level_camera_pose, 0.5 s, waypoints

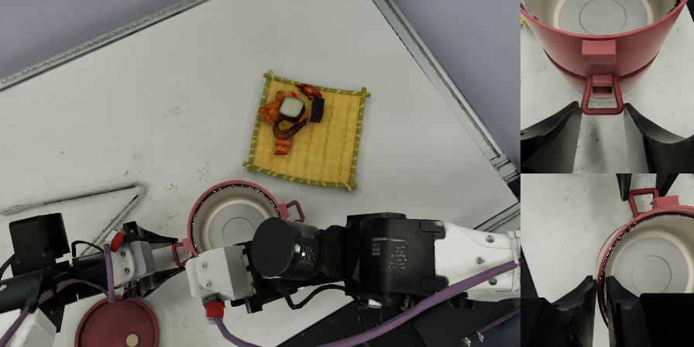R -16 597 17, -69 71 -13, -23 -4 97, 8. L -130 655 46, 89 36 30, 33 -3 -94, 40. Camera 775, 1 96 27, 100 -1 0
R496649254431571487477496597008 L468664262589536530533497406040

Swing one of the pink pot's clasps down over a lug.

R496649254431571487478496597000 L467663262589535530533498406054
